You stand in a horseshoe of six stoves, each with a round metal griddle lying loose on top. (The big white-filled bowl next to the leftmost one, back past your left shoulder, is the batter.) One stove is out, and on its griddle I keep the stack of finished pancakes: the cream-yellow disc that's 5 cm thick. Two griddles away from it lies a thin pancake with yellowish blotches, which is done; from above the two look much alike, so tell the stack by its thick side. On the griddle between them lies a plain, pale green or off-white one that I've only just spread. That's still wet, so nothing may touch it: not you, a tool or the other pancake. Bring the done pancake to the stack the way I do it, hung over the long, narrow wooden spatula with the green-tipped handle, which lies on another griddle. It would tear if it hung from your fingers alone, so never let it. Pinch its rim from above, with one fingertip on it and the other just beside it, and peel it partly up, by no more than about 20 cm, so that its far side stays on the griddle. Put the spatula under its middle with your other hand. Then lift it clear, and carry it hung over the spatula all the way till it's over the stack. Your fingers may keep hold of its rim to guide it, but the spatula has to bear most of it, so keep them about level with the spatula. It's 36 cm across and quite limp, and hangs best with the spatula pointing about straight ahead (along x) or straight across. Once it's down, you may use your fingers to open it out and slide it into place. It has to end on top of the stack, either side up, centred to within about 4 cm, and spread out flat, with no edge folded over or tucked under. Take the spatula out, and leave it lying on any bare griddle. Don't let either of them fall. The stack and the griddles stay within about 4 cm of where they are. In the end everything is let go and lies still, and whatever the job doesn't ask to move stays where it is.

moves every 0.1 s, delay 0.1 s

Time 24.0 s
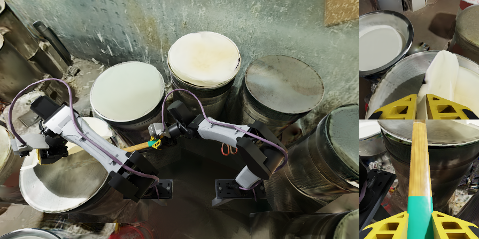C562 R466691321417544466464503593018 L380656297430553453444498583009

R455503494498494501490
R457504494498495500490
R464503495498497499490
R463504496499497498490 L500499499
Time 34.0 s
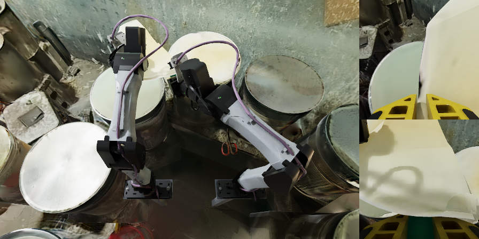C562 R491639365450546574584503554018 L445641390450557565580502560009

R529508512499514499490 L522494537506508500492
R530509511498514498490 L523494537506508500492
R531510511498515498490 L525493537506508500492
R535511512498516498490 L530492540507510500492
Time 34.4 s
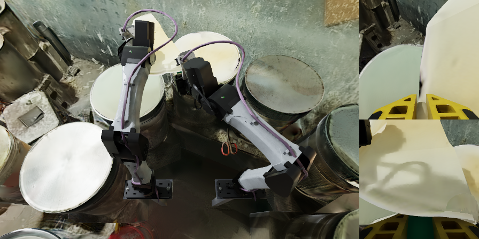C562 R496638367457545579589504546018 L453641397457557570586502551009

R531512510498514497490 L524495534506507499492
R532513509497514497490 L525497533506507499492
R533513509497515497490 L527496535507508500492
R537513510497516497490 L533495538507509500492
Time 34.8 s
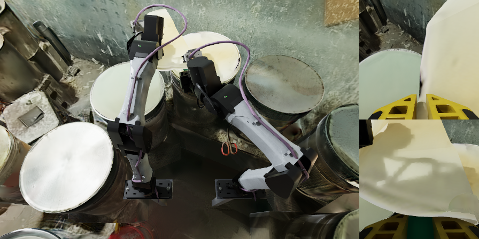C562 R502638370467544584594504535018 L464640405466557575592501540009

R533513508497514497490 L527496533507507500492
R534513507497514497490 L528496533508507500492
R535513506497514497490 L529496531509507500492
R538514506497515496490 L535494535511508500492
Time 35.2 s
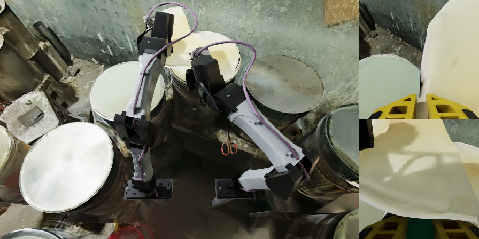C562 R509638372476544587597505525018 L474641411474556579595501530009

R534512505497514496490 L529494532510507500492
R535512505497514497490 L530495531510507500492
R536511505498514497490 L532494531511507500492
R541510505498515497490 L538493533513508499492
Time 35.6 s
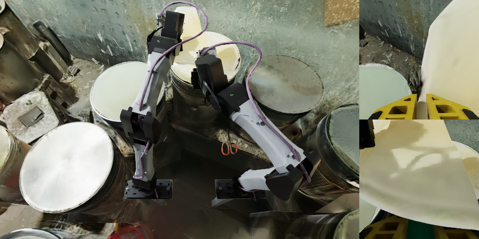C562 R515639374484545588599505515018 L485641416482552583598501520009

R536510503498514497490 L532494529511506499492
R537509502498514497490 L533495527511506499492
R538509501498514497490 L534495526512507500492
R543509501498515497490 L540496527513508499492
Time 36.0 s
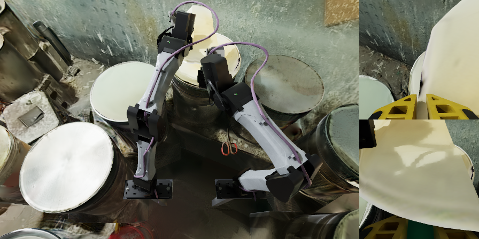C562 R522639375493545589600504506018 L497640420490547588599500511009

R538508500499513497490 L533497525512506499492
R539509499499514497490 L534501523511506499492
R540509497499514497490 L536503522510506500492
R544509496499515498490 L542504521510507500492
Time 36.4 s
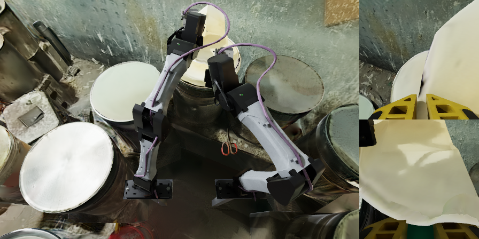C562 R530640375500546589600504497018 L509639423499540592600499502009

R539508497498513497490 L533506519509505500492
R540509496499512497490 L533506518509504499492
R541508496499512497490 L534506517509504499492
R543510496500512498490 L538510517509505500492
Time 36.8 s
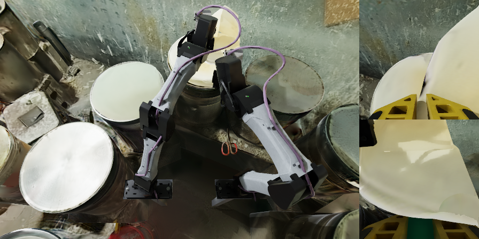C562 R538642373508547588599504489018 L521639424507534594600498494009

R543515499500512498490 L541518520508505500492
R541520502500511498490 L538523522508504501492
R532515504501508498490 L524519521507502500492
R521518514501506498490 L510523528506499500492
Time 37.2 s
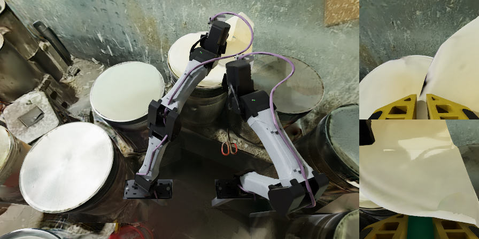C562 R548647372516549586598504479018 L536644425515531594599498485009

R513521522503504498490 L498525534506497499492
R505527530503502498490 L486530541505496499492
R498533536501500498490 L476534544504494500492
R496527533 L473527540504494500492
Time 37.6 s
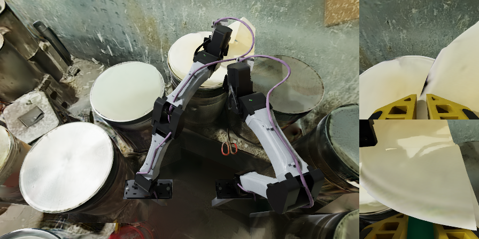C562 R550654377517548586598504478018 L538651431515530594599499485009

R492524532502498498490 L467517537505493498492
R488523531502498498490 L464509534506493497492
R489520527502498498490 L466505531507493497492
R484524526501497498490 L461503529506492498492
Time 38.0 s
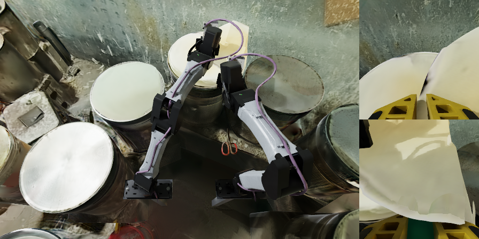C562 R546660385514548586598504481018 L531658438510531595599500489009

R480525524501497498490 L460500527506492498492
R483524520501497498490 L465499524506493498492
R481530516500497498490 L466492520507492497492
R482532512500498498490 L471488516507493497492
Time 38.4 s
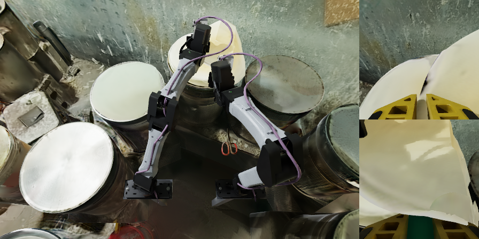C562 R537666393509547588599504488018 L518659444504531595600501495009

R482535509499498498490 L475486514508493497492
R486537506498499497490 L480484511508494497492
R493535504497500497490 L484483509508494497492
R498531502497502497490 L487483508508495497492
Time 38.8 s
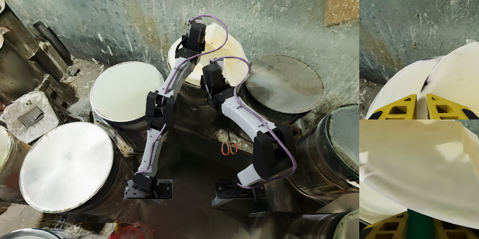C562 R529672395504545589600505493018 L514659446502531595600501498009

R501528502497502497490 L487482507508494497492
R502528501497502497490 L486481507508494497492
R503529500497502497490 L486481506508494497492
R503529499496502497490 L486480506508494496492
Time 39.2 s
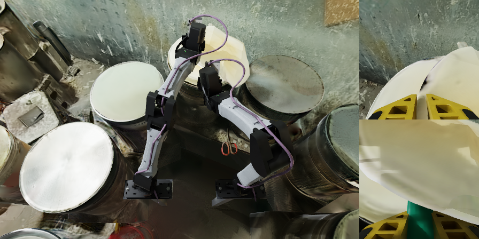C562 R526675396503544590600505495018 L514659446501531595600502498009

R503529499496502497490 L485480506508494496492
R504528499495503497490 L485479506508493496492
R505527499495503496490 L485479505508493497492
R507525499495503496490 L485479505508493496492
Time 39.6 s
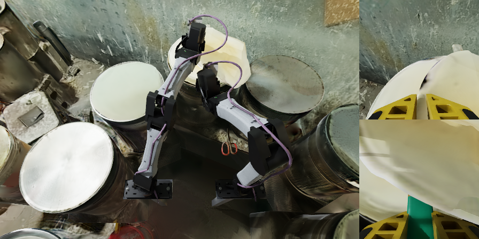C562 R525677396502544590600506495018 L513659446501531595600502498009

R509523499495503496490 L486478506508494496492
R509522498496503497490 L486478506508494496492
R509522498496503497490 L486478506508494496492
R510522498495503496490 L487481506507495496492
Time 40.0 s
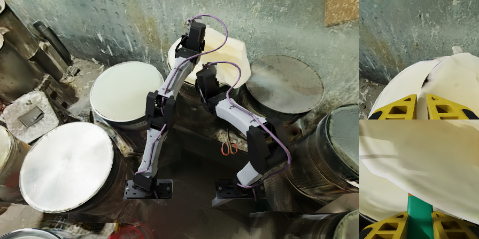C562 R524678397502544590600506495018 L513658446500530595600502499009

R509520498495503496490 L489484505507496497492
R509515498496503497490 L491485504506496498492
R507510498497502498490 L494489503504497498492
R504505498 L499493500
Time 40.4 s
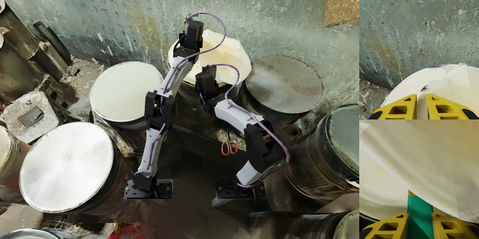C562 R525682396504546589600503494018 L509655448496526597600500504009

R503502499 L503496499
R502501499 L504501499
L504502499
L504502499
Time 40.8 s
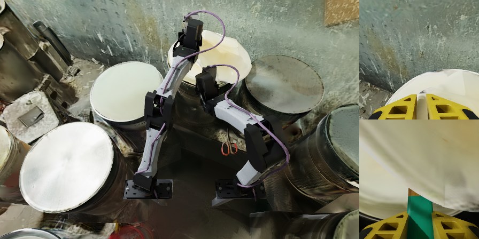C562 R526683396505547588600502493018 L509653448495524597600498505009

L504502499
L503502499
L502502499
L502502499
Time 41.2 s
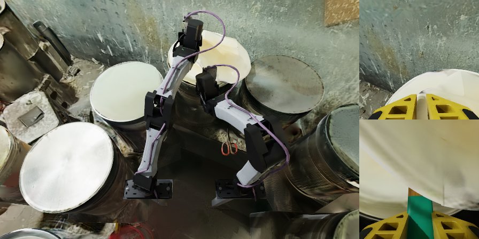C562 R526683395505548588600502493018 L509653448495524597600498505009

L502501499
L501501499
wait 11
R500498486500498500490
R500497471499497500490
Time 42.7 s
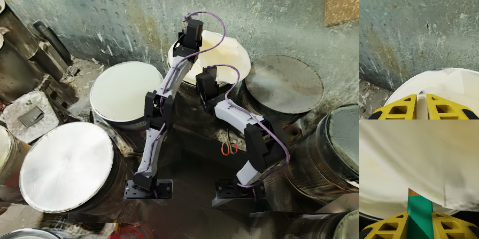C562 R526683395505548588600502493018 L509654448496525597600498505009

R501496458498495500490
R500491453498494501490
R497491454498494501490
R497494454497493500490
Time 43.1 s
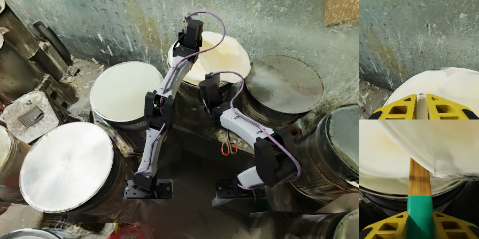C562 R528682384502549587600502496018 L509654448496525597600498504009

R498497453495493500490
R501498451494493499490
R501500463494494499490
R502500463493494498490
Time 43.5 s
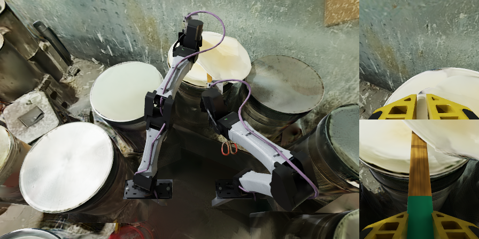C562 R528677370496549587600504502018 L509654448496525597600498504009

R503500461491493498490
R504498454490491497490
R504499462492492498490
R505498462491492497490 L500501501
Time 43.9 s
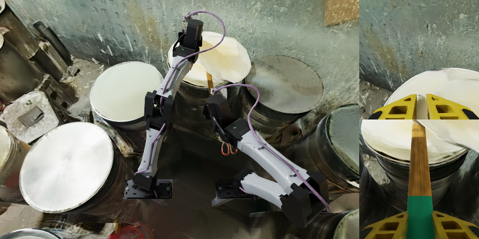C562 R529673359491552585600504508018 L509653448496525597600498504009

R505498461490492496490
R505492456489490496490
R504488465492492498490
R507485465492492498490 L499502501
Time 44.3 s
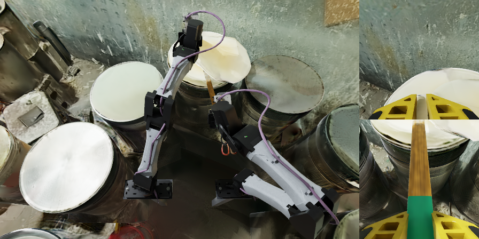C562 R531670348486558580599503515018 L509653448496525597600498504009

R509487463490491497490 L499502501
R510485458488489496490 L499503501
R508487466490491497490 L500503501
R510487466490490496490 L498506501
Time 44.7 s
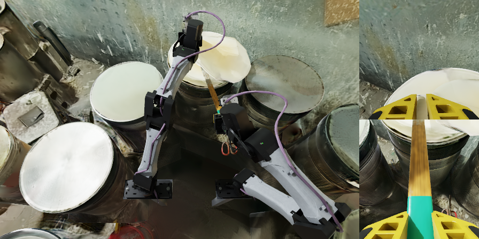C562 R534663338481562576598505520018 L509653448496525597600498504009

R512488464488489494490 L496510502499500500492
R515483461487488494490 L495513502
R512486468490490495490 L496509502
R515486469489492494490 L492511504498501500492
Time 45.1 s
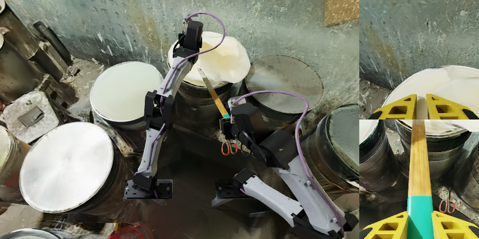C562 R537655329476567570596506527018 L509656448496526596600499504009

R517486469487493494490 L489513505498501499492
R519481470487494494490 L487516506497500499492
R523481476488498495490 L483524507495500499492
R525485480487501495490 L482528508494500500492
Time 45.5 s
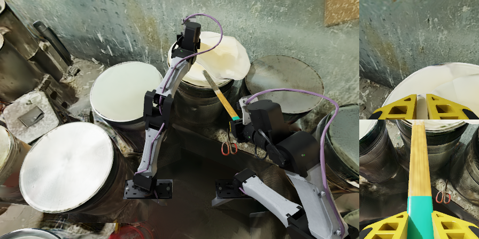C562 R543646322476572565596506528018 L507658449496527596600499504009

R528498489491506496490 L479536509493500500492
R525507497495508497490 L476542510491500500492
R521522505500509499490 L476546511490501500492
R519528513505510500490 L476546512489501499492
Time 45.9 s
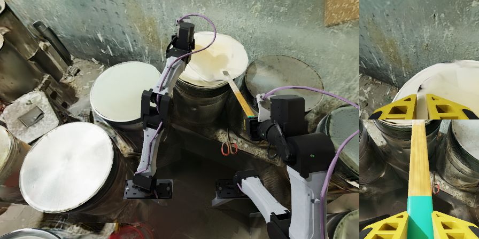C562 R554644320490576564599504511018 L500661450496530595600498505009

R512522515507506500490 L483546510489502500492
R511517522510505500490 L487550510489502500492
R513516528513506500490 L489549510489502500492
R516520529513507500490 L489547510490502500492
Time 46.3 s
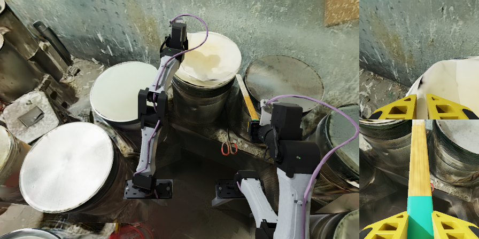C562 R560654323499574567600504498018 L494665452495534594600498506009

R517521531513507499490 L488546510490501500492
R518518533514506498490 L488545509490501500492
R519519535514506498490 L490544508491501500492
R514510528512504498490 L493541507492501500492
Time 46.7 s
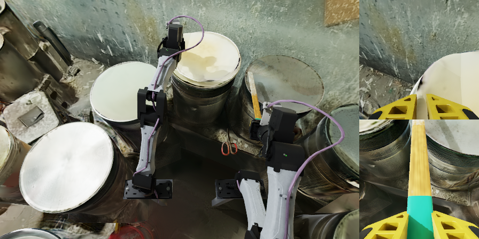C562 R567665330508569572599504486018 L490670454495538592600497506009

R515508528513504498490 L495541506492501501492
R519508529513505497490 L495543506492501501492
R524516531513507497490 L494545507491501501492
R518511525510504497490 L494542506492501501492
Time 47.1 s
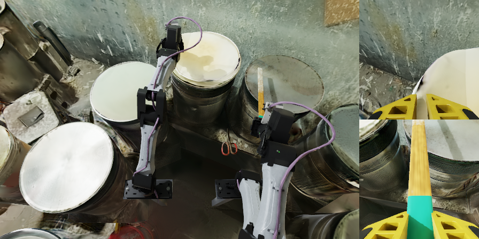C562 R573672337515563576597503478018 L489673455495540592600498506009

R520508527510504497490 L495542506492501500492
R525507529511506497490 L496541504492502500492
R530514531510507497490 L496542504492502500492
R522511525508505498490 L497542504492501501492
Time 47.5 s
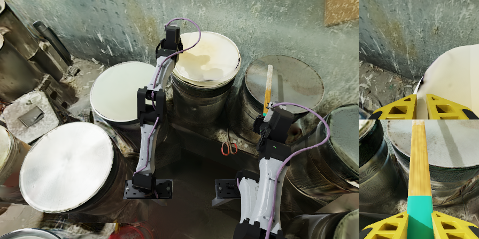C562 R581678343523559578595503470018 L488675455496541591600497506009

R523508526509504497490 L497542504492501501492
R526506527510505496490 L498543504492501501492
R531511529510507496490 L498542503492501501492
R529515529508506497490 L498539503492501501492
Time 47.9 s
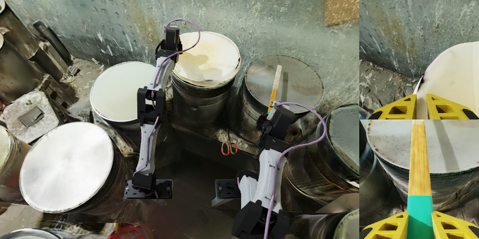C562 R589685350529556577593503463018 L488678455496542591600497506009

R525516527507504497490 L498538503492501501492
R521511524507503497490 L498537502492501501492
R516501519508502496490 L498537502493501501492
R511501517507501497490 L498535502493501501492
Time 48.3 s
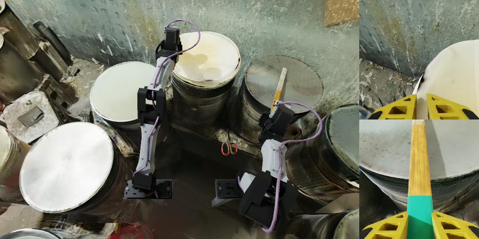C562 R596694356533556576591503458018 L488679456496543590600498506009

R508504513505501498490 L498535502493501501492
R506508511 L498532502493501500492
R505509509 L500523501495501500492
R504507507501500499490 L503509500
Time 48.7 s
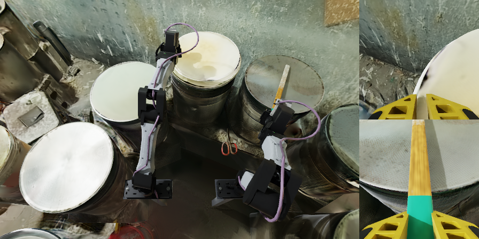C562 R599696360535553577590503457018 L486687456495548588600499507009

R504506507 L505496500
R503507506 L503495500
R503509506500500500490 L503495500
R503508504 L502495500
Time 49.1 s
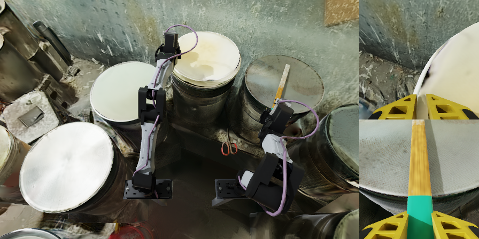C562 R600697362535553578590503457018 L486689456495549587600499506009

R501507502 L502496500
R501506500 L501496499
R500506500 L501496499
R500506500 L501496499
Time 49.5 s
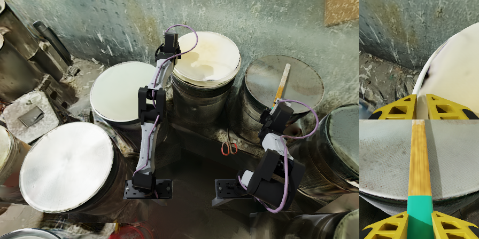C562 R601698362535552578590503457018 L486688456496549587600498506009

R499506500 L501496499
R499505499 L500497500
R499505499 L500497500
R499505499 L499497500
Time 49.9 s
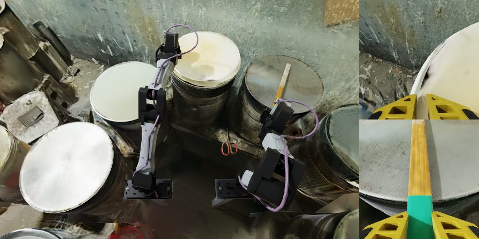C562 R601698363535552578590503457018 L487688456496549587600498505009

R499504498 L499497500
R498504498 L499497500
R498504498 L499497500
R499503498 L499497500
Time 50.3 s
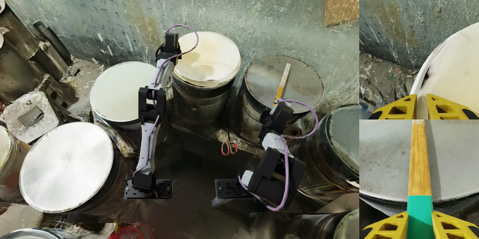C562 R601698363535552578590503457018 L487688456496549587600498505009

R499503498 L499497500
R498503498 L499497500
R499503498 L500497500
R499503498 L499497500
R499503498 L499497500
R499503498 L499497500
R499503498 L499497500
R499503498 L499498500
R499502498 L499498500
R499502499 L500498500
R499502499 L500498500
R499502499 L500498500
R499502499 L500498500
R499502499
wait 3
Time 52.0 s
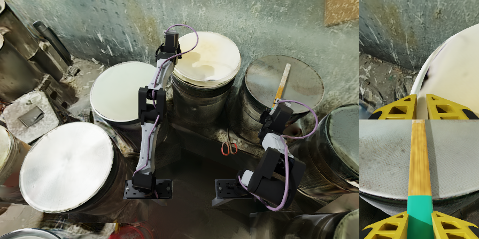C562 R601699363535553577590503457018 L487688456496549587600498505009

hold
hold
R500500500500500500530 L499501500500500500527
R500499500500500500530 L500501500500500500527
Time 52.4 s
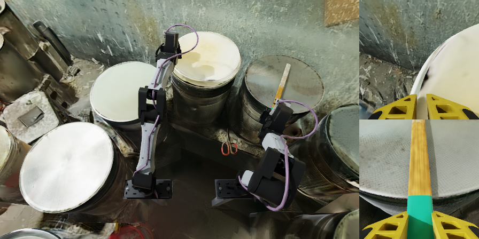C562 R601699362535553577590503457018 L487688456496549587600498505009

R501497501501500500525 L500500500500500500521
R503488507505500498500
R504485509506500497500
R505485509506500497500
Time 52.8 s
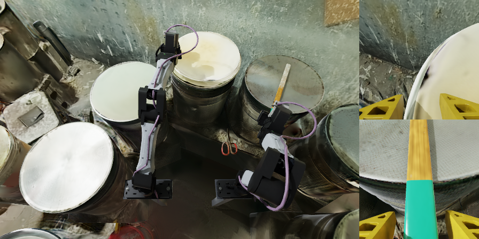C562 R599703360533558574590504457047 L487688456496549587600498505034

R504486508506500497500
R504488507505500497500
R503490505504500498500
R501491502 L500496498
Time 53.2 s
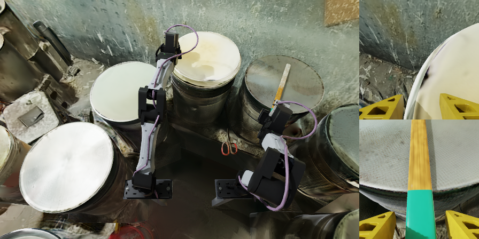C562 R600701362535554576590503457047 L487688456496549587600498505034

R500491499 L500494496
R497482493 L500485489
R494474487 L501478483
R489466477 L502468473
